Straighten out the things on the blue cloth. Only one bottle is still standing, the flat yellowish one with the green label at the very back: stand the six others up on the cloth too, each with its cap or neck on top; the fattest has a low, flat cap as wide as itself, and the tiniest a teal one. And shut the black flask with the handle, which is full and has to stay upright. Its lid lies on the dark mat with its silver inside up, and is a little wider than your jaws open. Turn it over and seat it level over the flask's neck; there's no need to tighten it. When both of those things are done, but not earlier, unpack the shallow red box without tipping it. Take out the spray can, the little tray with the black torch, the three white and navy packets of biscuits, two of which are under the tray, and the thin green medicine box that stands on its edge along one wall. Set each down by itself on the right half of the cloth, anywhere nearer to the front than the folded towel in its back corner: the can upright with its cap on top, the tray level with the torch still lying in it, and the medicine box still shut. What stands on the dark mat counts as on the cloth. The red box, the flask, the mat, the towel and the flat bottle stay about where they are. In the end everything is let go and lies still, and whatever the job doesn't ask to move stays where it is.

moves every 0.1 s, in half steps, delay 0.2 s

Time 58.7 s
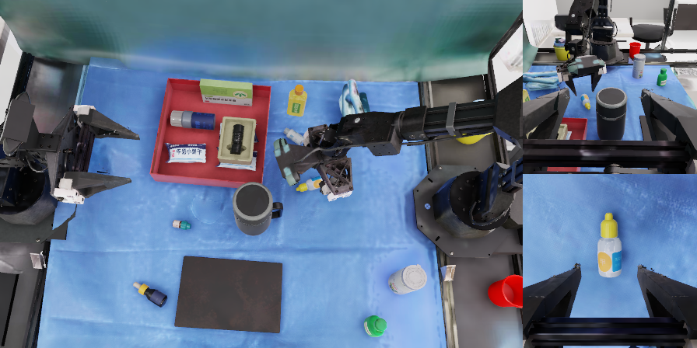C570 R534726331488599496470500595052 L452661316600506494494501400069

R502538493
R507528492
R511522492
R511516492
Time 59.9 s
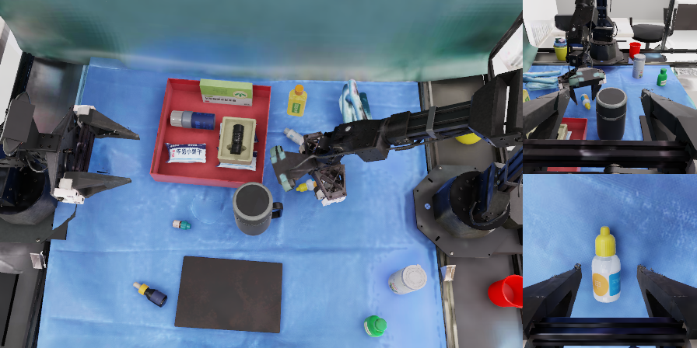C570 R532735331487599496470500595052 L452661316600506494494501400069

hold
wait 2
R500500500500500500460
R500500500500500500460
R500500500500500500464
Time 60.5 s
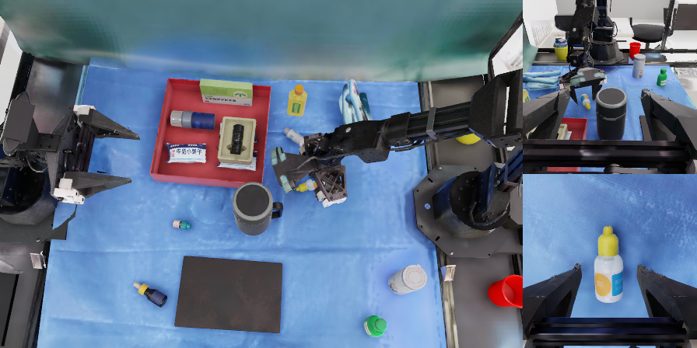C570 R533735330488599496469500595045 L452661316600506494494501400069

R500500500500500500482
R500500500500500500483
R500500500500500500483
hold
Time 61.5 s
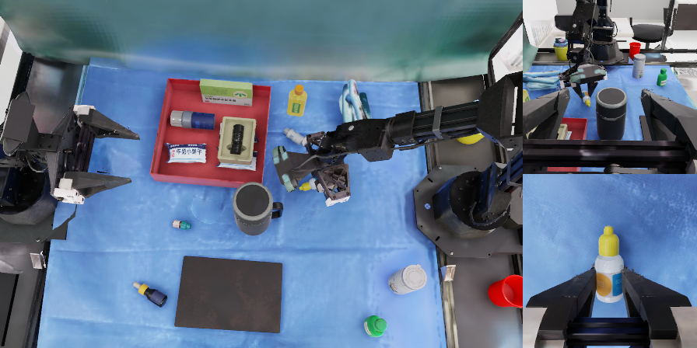C570 R535731330490599495470501595019 L452661316600506494494501400069

R491506554501520504490
R491524532501512504490
R490522513
R492516509
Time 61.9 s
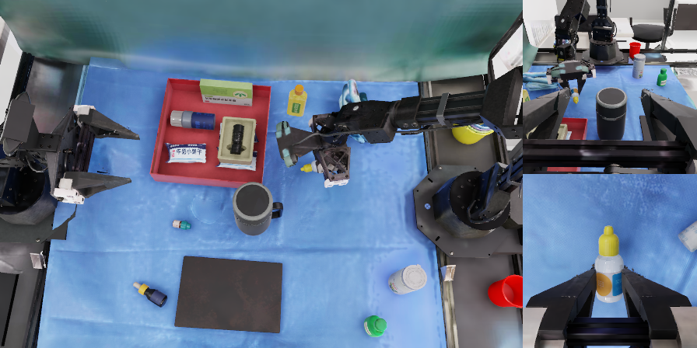C570 R535730340488599497481501598019 L452661316600506494494501400069

R499510506
R501506504
R501502504
R499500506
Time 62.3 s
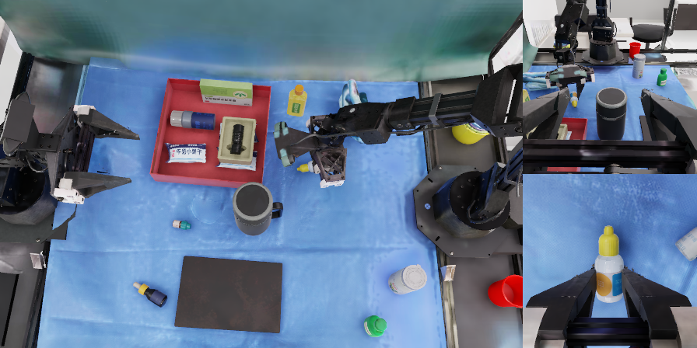C570 R534733340487599498483500598019 L452661316600506494494501400069

R501500504
R501500504
R499500506
R501500504
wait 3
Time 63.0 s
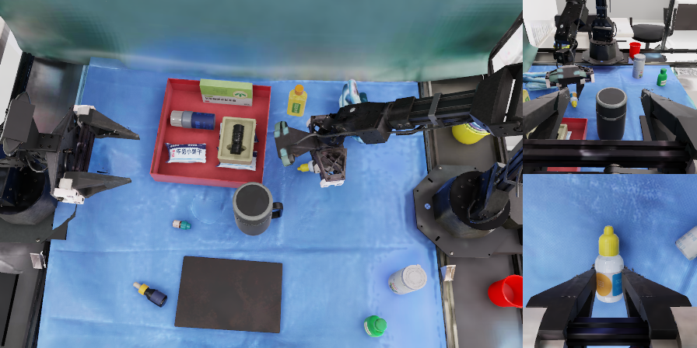C570 R534733341487599498483500599019 L452661316600506494494501400069

hold
R498500501
R498504501
R498508501
R498508501
R500510500
R500510500
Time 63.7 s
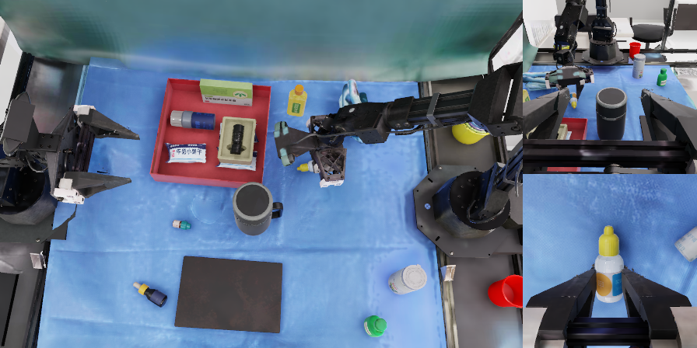C570 R534734341487599498483500599019 L452661316600506494494501400069

R502512499
R502512499
R500500500
R500500500
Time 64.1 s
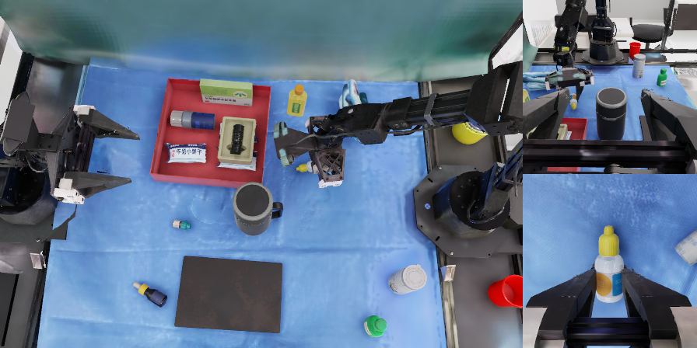C570 R533735341486599498483500599019 L452661316600506494494501400069

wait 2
R500500500500500500534
R500502500500500500534
R500500500500500500526
R500498500501500502506
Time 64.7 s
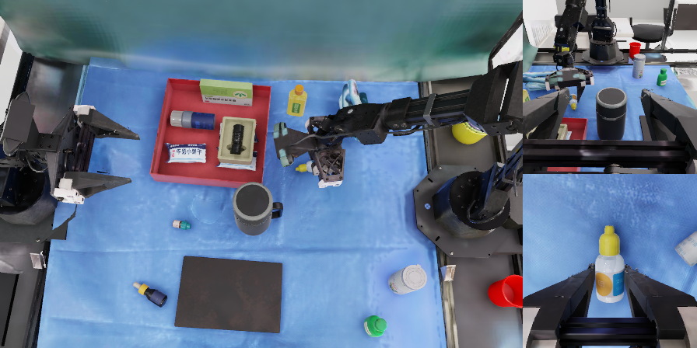C570 R533735341486599498483500599035 L452661316600506494494501400069

hold
hold
hold
R502484499499500498500
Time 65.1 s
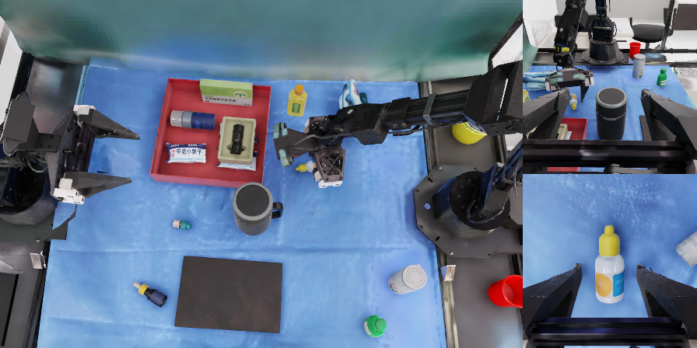C570 R533735341486599498483500599051 L452661316600506494494501400069

R506470498
R499462498500498483500
R487460500501498472500
R479464499504496459500
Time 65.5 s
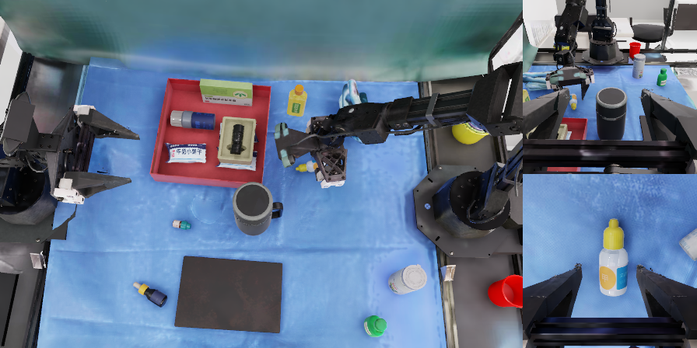C570 R535733341490599497483501599051 L452661316600506494494501400069

R478472494507494452500
R481476495511494454500
R483478498513496458500
R483478498512498466500
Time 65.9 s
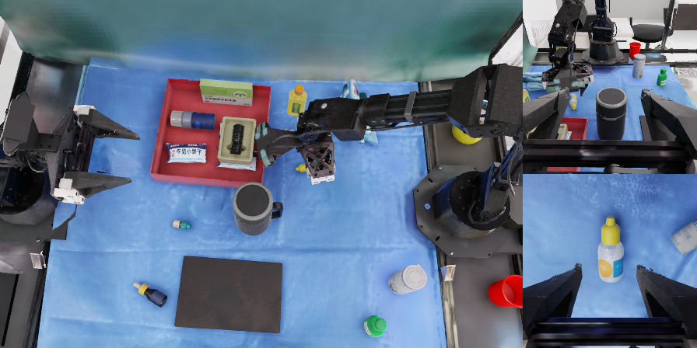C570 R533728341515599499483504599051 L452661316600506494494501400069

R483480498511498474500
R486480498508498484500
R486482498507498492500
R489488496
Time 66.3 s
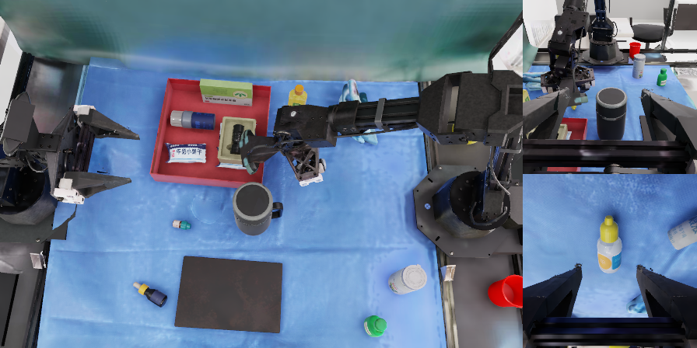C570 R532726341535594505483501599051 L452661316600506494494501400069

R489490496
R490494497
R490494497
R490494497
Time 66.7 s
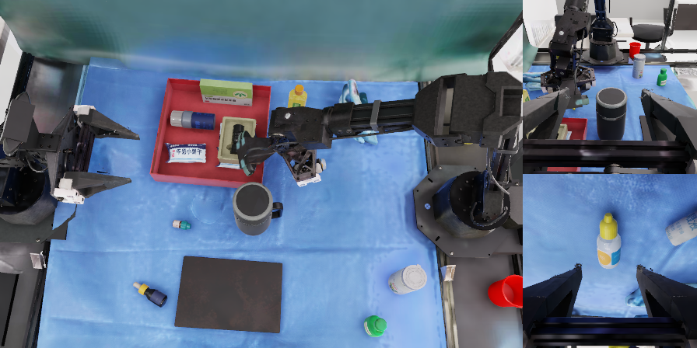C570 R532725341537593506483500599051 L452661316600506494494501400069

R492494496
R493496498
R493496498
hold
hold
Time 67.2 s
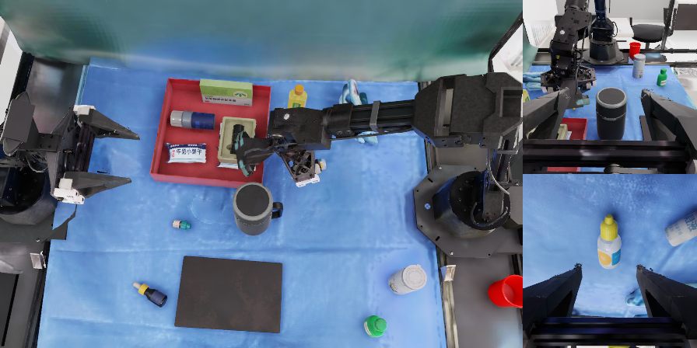C570 R531724341537593507483499598051 L452661316600506494494501400069

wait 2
R503514500
R506528498499502498500
R512540499
R520546500
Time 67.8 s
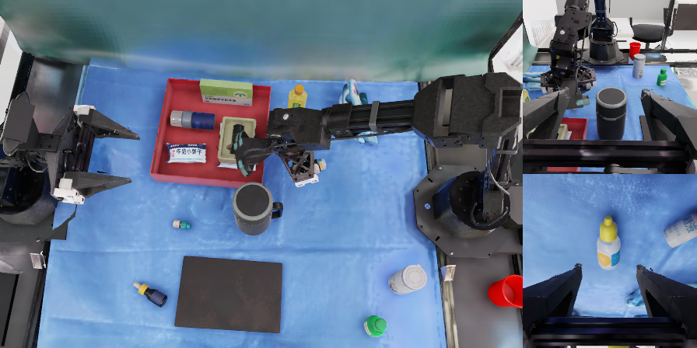C570 R530725341536593507483499598051 L452661316600506494494501400069

R523542500
R524536502
R521526501
R520520503
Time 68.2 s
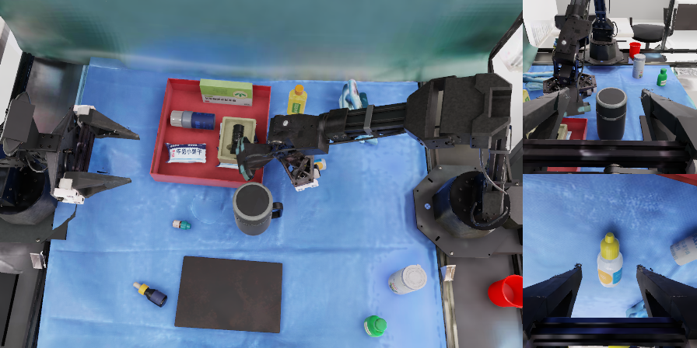C570 R531731341536593507482499598051 L452661316600506494494501400069

R517514502
R515510504
R515508504
R515508504
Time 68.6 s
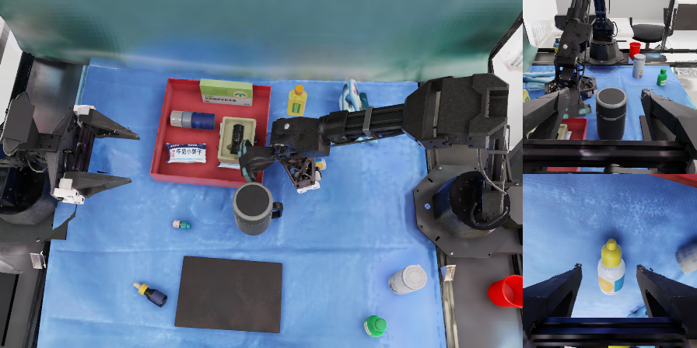C570 R532733340536593507482499598051 L452661316600506494494501400069

R515508504
R515506504
R510506503
R504502502
R504502502
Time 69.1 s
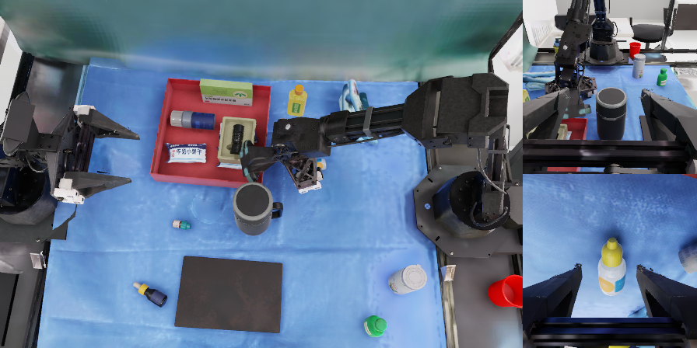C570 R533734341537593507483500598051 L452661316600506494494501400069

hold
hold
hold
hold
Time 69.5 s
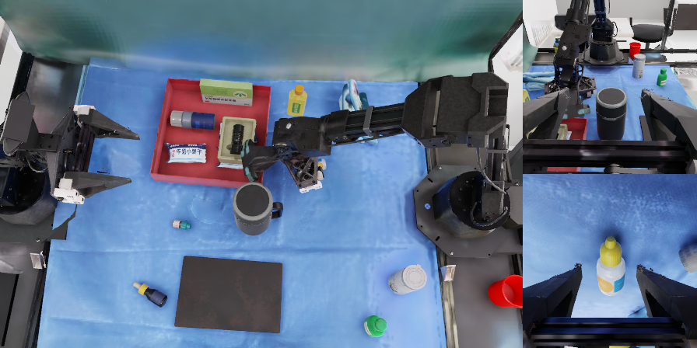C570 R534734341537592507483500599051 L452661316600506494494501400069

R500498500500500500460
R500498500500500500460
R500500500501500502464
R500500500501500502482
R500500500500500500482
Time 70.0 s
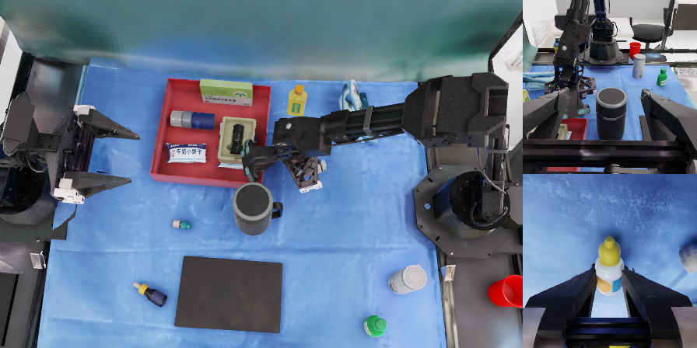C570 R534734341538592507483500599019 L452661316600506494494501400069

R500500500500500500482
R506480501
R513460500502502499490
R526418495509506506490
R536386491516510515490
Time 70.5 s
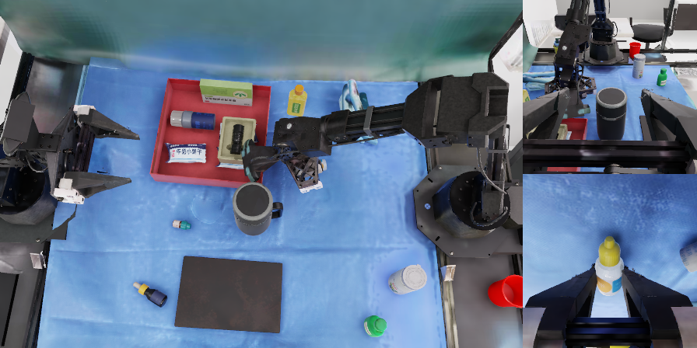C570 R534733341538592507483500599020 L452661316600506494494501400069

R526394465516502538490
R515416441514494555490
R498446424510484566490
R488464421505482566490
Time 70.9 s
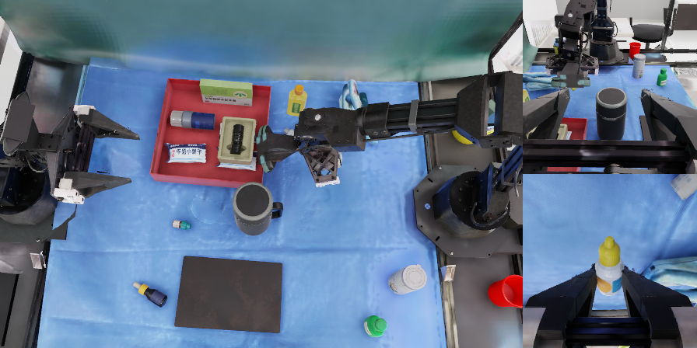C570 R540718338526596513489490599020 L452661316600506494494501400069

R478476419498480567490
R473482415494480568490
R465486408490478566490
R458488401486476564490
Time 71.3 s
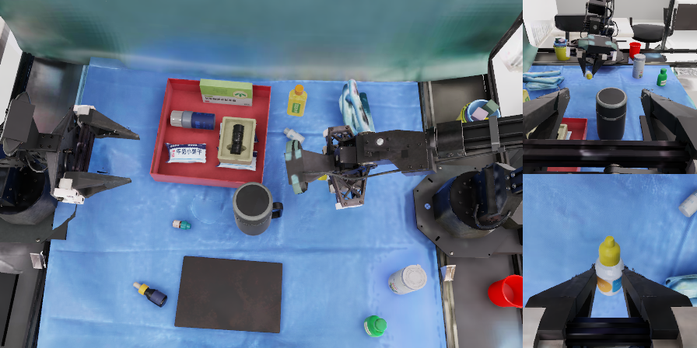C570 R539711325485598516485482597020 L452661316600506494494501400069

R447490394480474563490
R440488388476474561490
R429486386472478559490
R420488385471480557490
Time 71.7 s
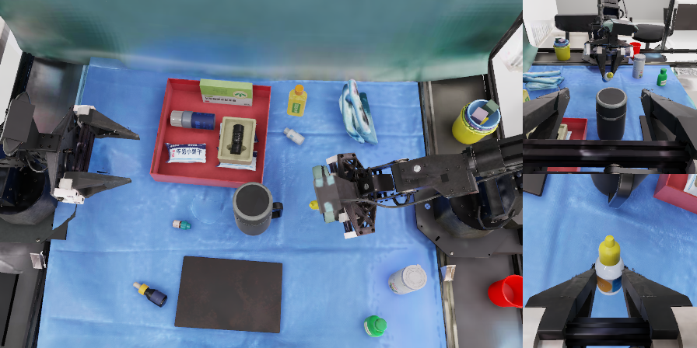C570 R531709309448585503478483596020 L452661316600506494494501400069

R411496392469484551490
R404500397469486549490
R401514407471490545490
R395520411471492545490
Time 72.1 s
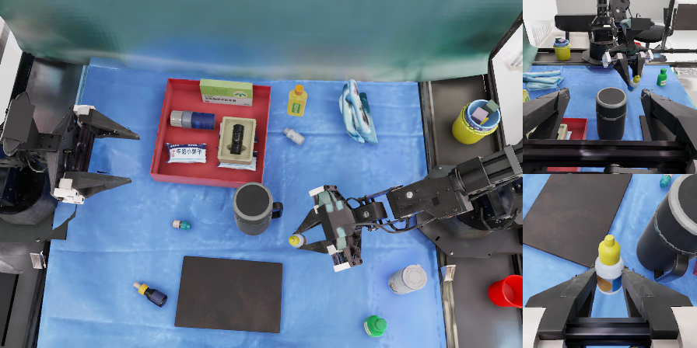C570 R518708290423562482472492596020 L452661316600506494494501400069

R413538428476494538490
R434554442481496532490
R459558463489498521490
R476554475492498513490
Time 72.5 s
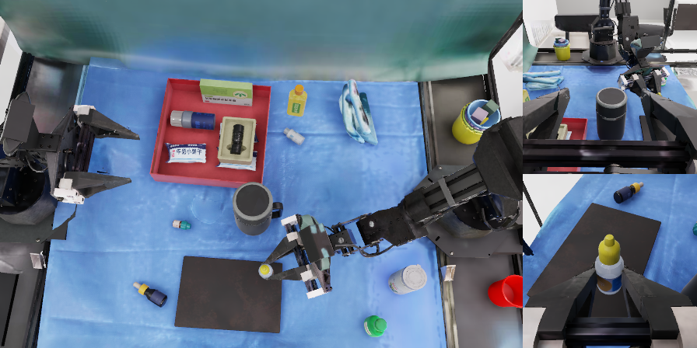C570 R503715277413540471468499595020 L452661316600506494494501400069

R485536484496498508490
R490522487498498507490
R490506487
R492498489
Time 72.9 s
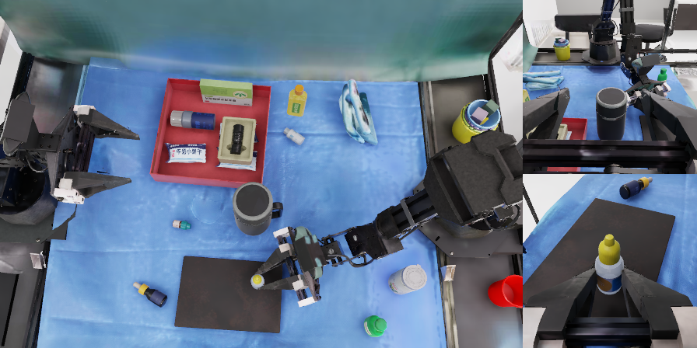C570 R501725275411534470468501595020 L452661316600506494494501400069

R492494489
R492492489
R492494489
R492492489
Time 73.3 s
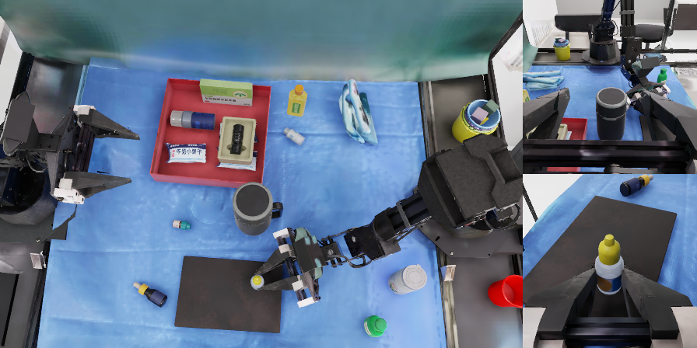C570 R500726275411533469468501595020 L452661316600506494494501400069

R496494491
R498498494
hold
hold
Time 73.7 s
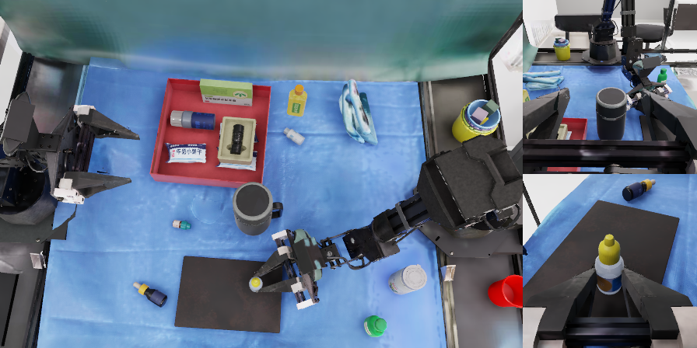C570 R500726274410532469467501594020 L452661316600506494494501400069

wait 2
R500502500
R498504501
R500508500
R500512500
R500516500
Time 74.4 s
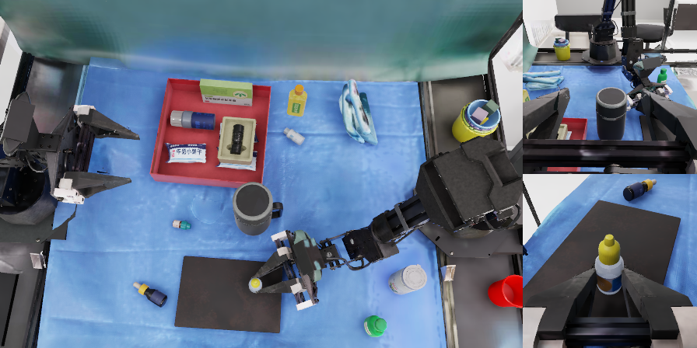C570 R499726273410531469467501594020 L452661316600506494494501400069

R500514500
R500516500
R500500500500500500490
R500500500
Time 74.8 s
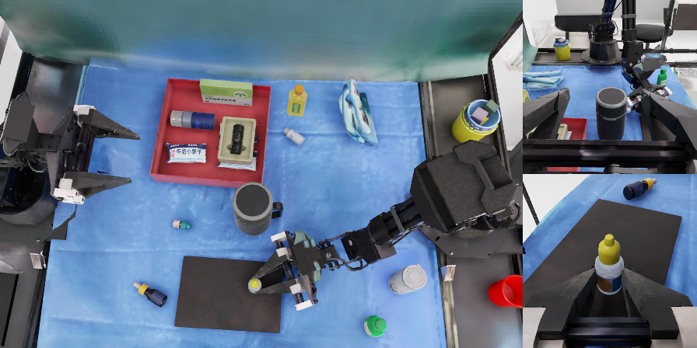C570 R499727273410530468467501594020 L452661316600506494494501400069

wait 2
R502502499502500499533
R502502499500500500533
R503502500500500500525
R501502502500500500506
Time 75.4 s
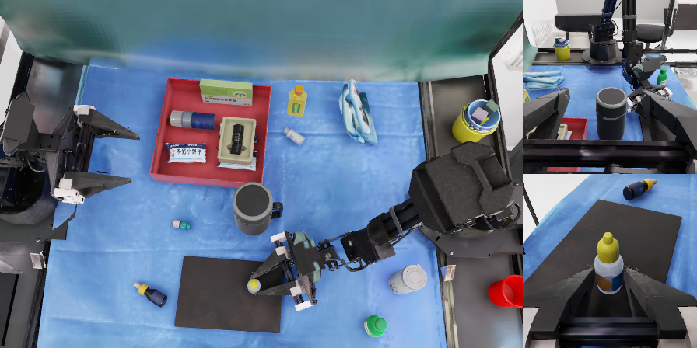C570 R499728273410530469467501594036 L452661316600506494494501400069

hold
hold
hold
R520496510
R540490520502502499500
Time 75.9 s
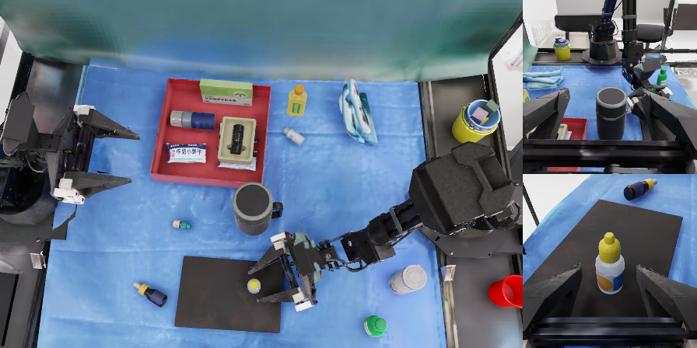C570 R499728273410530468467501594051 L452661316600506494494501400069

R569486551508512491500
R587482575513520488500
R591472599511524479500
R590466615508524471500
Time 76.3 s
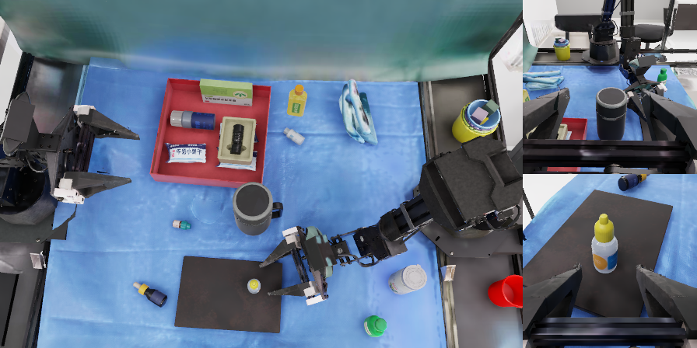C570 R507727278410533473471499596051 L452661316600506494494501400069

R569464634499534466500
R553470643492540463500
R533484636484546462500
R522494629479552466500
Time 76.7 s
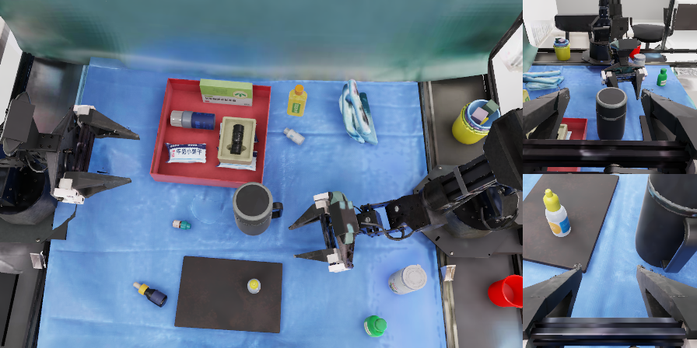C570 R519720297413549489487499599051 L452661316600506494494501400069

R510502616477552467500
R501500607476552468500
R500504603476550465500
R502506599477550463500
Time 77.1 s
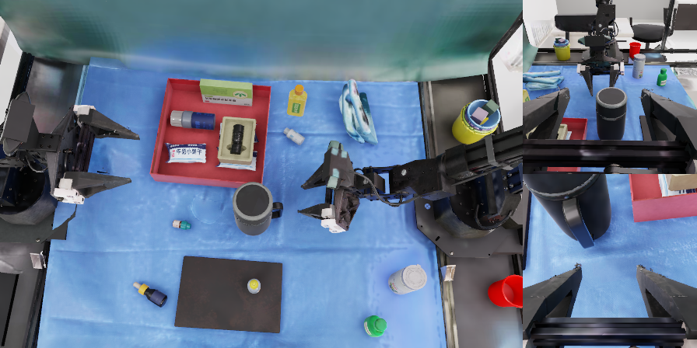C570 R524720319425566506519511598051 L452661316600506494494501400069

R505508596480546457500
R512514599487542450500
R513510600499534448500
R513504603508528451500
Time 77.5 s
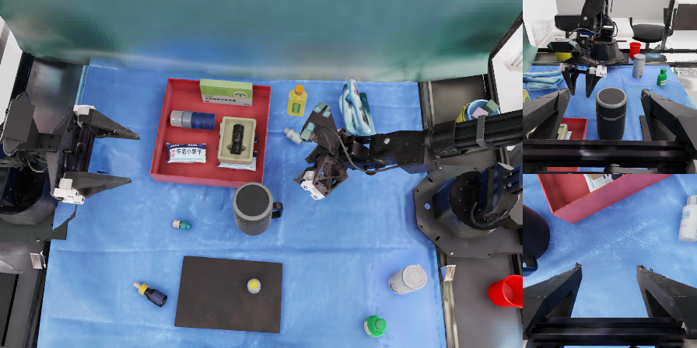C570 R525722336447584515550516585051 L452661316600506494494501400069

R500496593518516464500
R490492580523504475500
R486498554518498487500
R487506535511498494500
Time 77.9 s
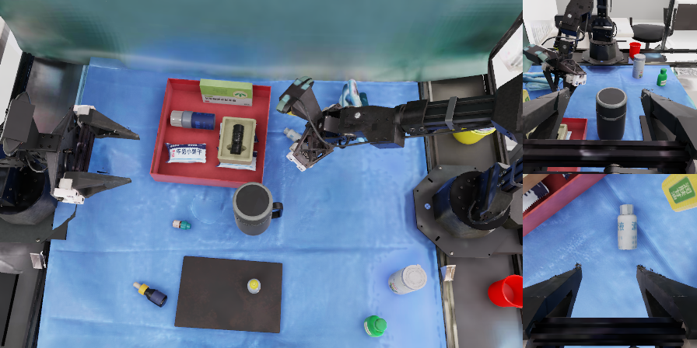C570 R526723352473593525563497577051 L452661316600506494494501400069

R492506519
R495500514
R496496511
R494494509
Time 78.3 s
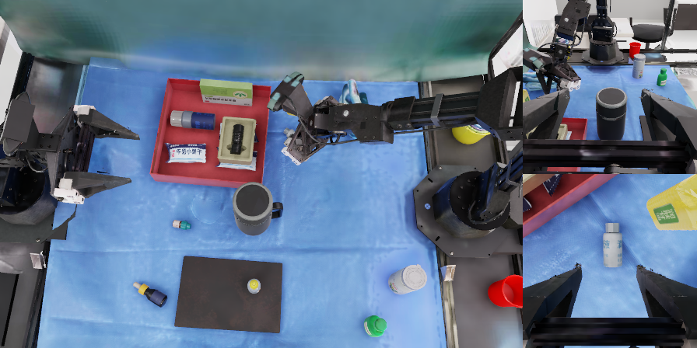C570 R525724356477592530561490578051 L452661316600506494494501400069

R494494509
R497496510
R500498507
R501498504
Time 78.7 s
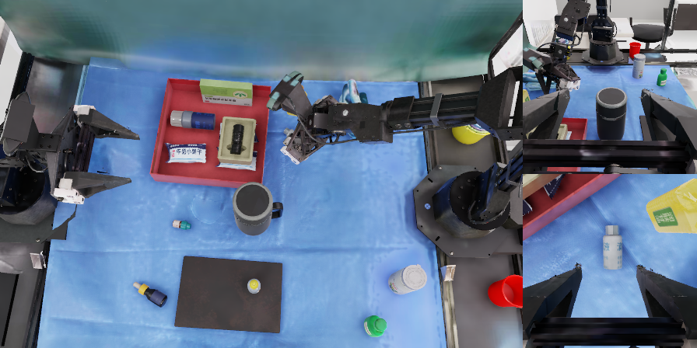C570 R524724357476592531562490578051 L452661316600506494494501400069

hold
hold
hold
hold
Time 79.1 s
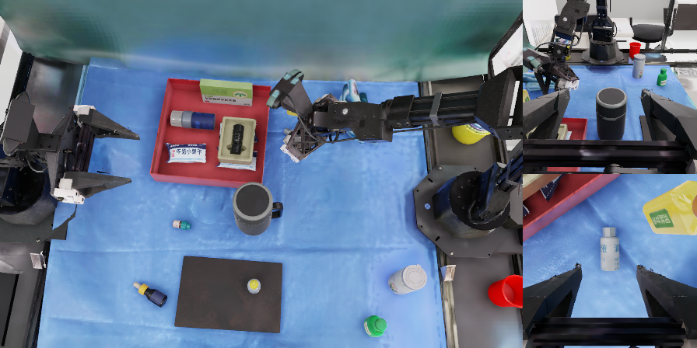C570 R524723357477592531562489578051 L452661316600506494494501400069

hold
R496510505500496500485
R493524510500494500485
R489536516500494500492
R488540514
R488536511
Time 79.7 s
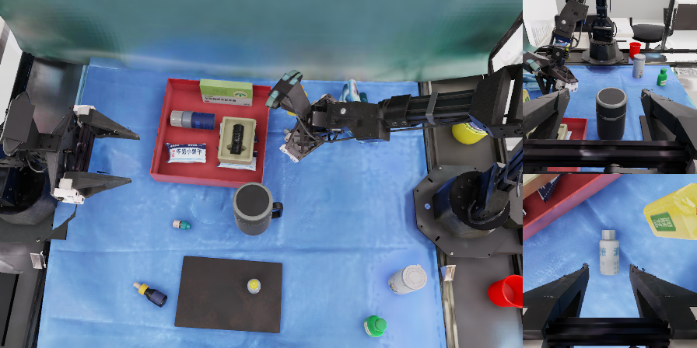C570 R524726358477592531561490578037 L452661316600506494494501400069

R490530510
R493522508
R495514506
R497506502
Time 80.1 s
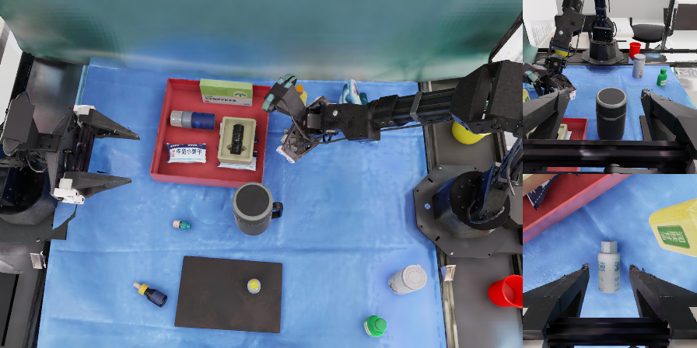C570 R522732360476592530560489579037 L452661316600506494494501400069

R497504500
hold
hold
hold
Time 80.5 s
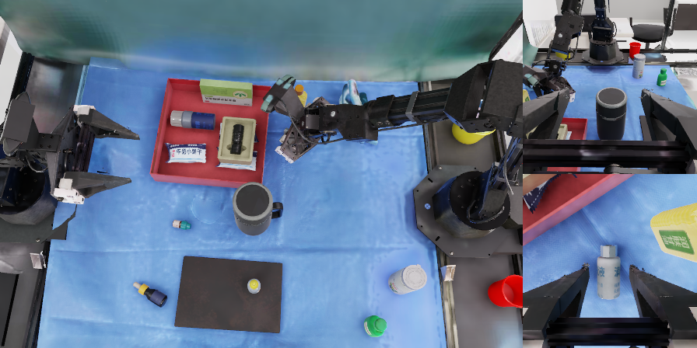C570 R522733361476592530560489579037 L452661316600506494494501400069

hold
R500500500500500500464
R500500500500500500464
R500500500500500500479
R500500500500500500481
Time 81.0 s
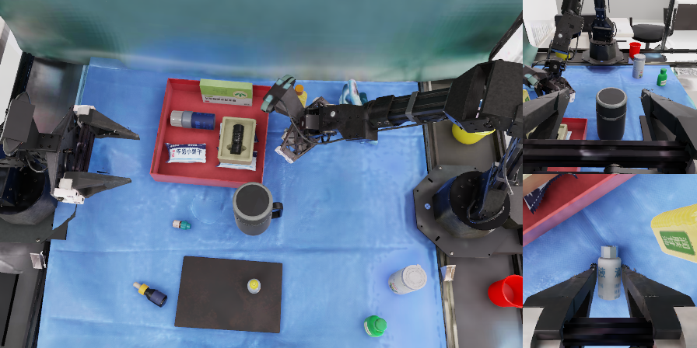C570 R522733361476592530560489579021 L452661316600506494494501400069

R500500500500500500481
R500500500500500500481
R503482500
R504464502502498499490
R508446471501492502490
R509434443502484506490
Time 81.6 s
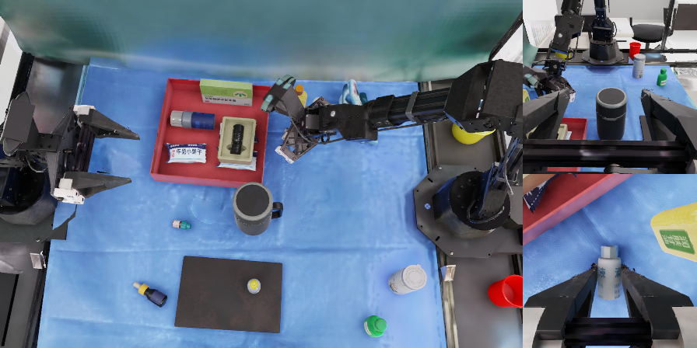C570 R522733361477593530560489579021 L452661316600506494494501400069

R516460418500478503490
R520492404499474498490
R518524431499482498490
R511538462500488500490
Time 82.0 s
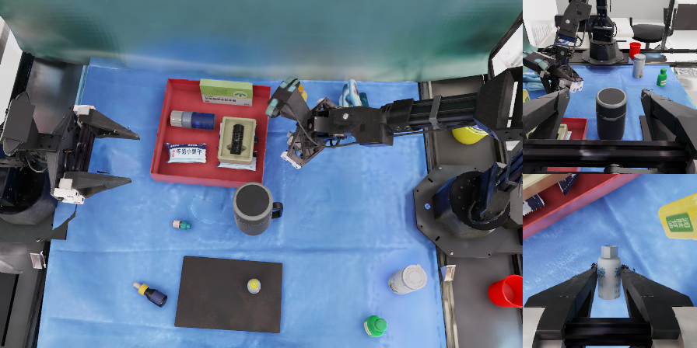C570 R523725353473592529554490584021 L452661316600506494494501400069

R509536486
R511534492
R512522493
R512514493
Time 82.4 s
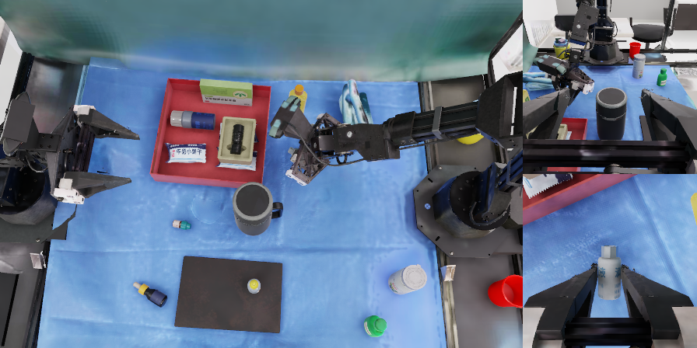C570 R524729347470591527548490587021 L452661316600506494494501400069

R512512493
R510510493
R511512494
R508508494
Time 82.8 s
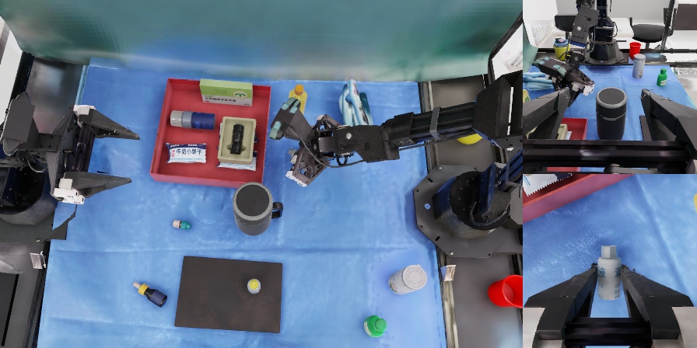C570 R524730347470591527548490587021 L452661316600506494494501400069

R504504495
R502502496
hold
hold
